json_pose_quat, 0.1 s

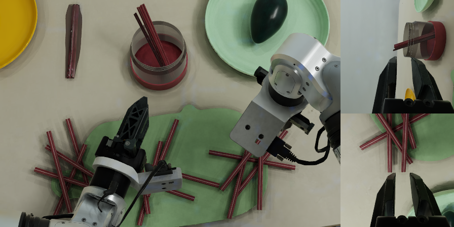R 312 -156 54, -5 2 -100, 61 79 -1, 18. L 320 30 88, 93 -35 -5, -5 1 -100, 20. Camera 26 -20 833, 36 2 -93, 0 -100 -2
{"right": {"position": [0.312, -0.156, 0.054], "rotation": [0.025, -0.325, -0.946, -0.002], "gripper": 0.018}, "left": {"position": [0.320, 0.030, 0.088], "rotation": [0.389, -0.415, 0.594, -0.569], "gripper": 0.020}}

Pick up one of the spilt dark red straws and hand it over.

{"right": {"position": [0.317, -0.154, 0.058], "rotation": [0.019, -0.327, -0.945, -0.005], "gripper": 0.017}, "left": {"position": [0.323, 0.029, 0.094], "rotation": [0.401, -0.405, 0.587, -0.574], "gripper": 0.019}}
